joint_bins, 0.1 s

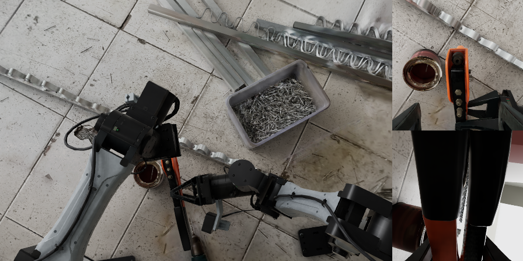R joints 54 98 31 50 -33 -106, 167 75 120, 3 97 -25, -10 25 96, 37. L joints -36 99 102 -85 5 -37, 264 101 217, 6 -15 -99, 1 -99 15, 66. Camera 109 42 1049, 21 -3 -98, -15 -99 0

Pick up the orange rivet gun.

128 128 128 128 129 128 0 128 128 128 128 128 128 168
